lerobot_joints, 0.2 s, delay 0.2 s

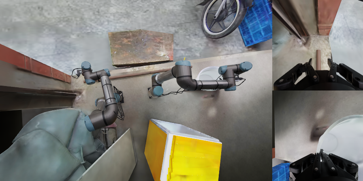R joints -8 -76 76 -113 -93 -90, 27 -951 572, -10 -39 -92, 11 91 -40, 4. L joints 99 -110 131 -112 -68 100, 285 531 386, -5 37 -93, 100 0 -5, 65. Camera -64 126 1539, 10 -11 -99, -16 -98 9
{"right_j1.pos": -7.7, "right_j2.pos": -76.3, "right_j3.pos": 75.7, "right_j4.pos": -113.0, "right_j5.pos": -92.9, "right_j6.pos": -90.5, "right_grip.pos": 5, "left_j1.pos": 98.9, "left_j2.pos": -109.6, "left_j3.pos": 130.6, "left_j4.pos": -111.8, "left_j5.pos": -68.4, "left_j6.pos": 99.9, "left_grip.pos": 74}

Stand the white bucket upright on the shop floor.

{"right_j1.pos": -9.8, "right_j2.pos": -64.8, "right_j3.pos": 59.4, "right_j4.pos": -84.1, "right_j5.pos": -93.4, "right_j6.pos": -92.6, "right_grip.pos": 0, "left_j1.pos": 98.9, "left_j2.pos": -109.6, "left_j3.pos": 130.6, "left_j4.pos": -111.8, "left_j5.pos": -68.4, "left_j6.pos": 99.9, "left_grip.pos": 74}
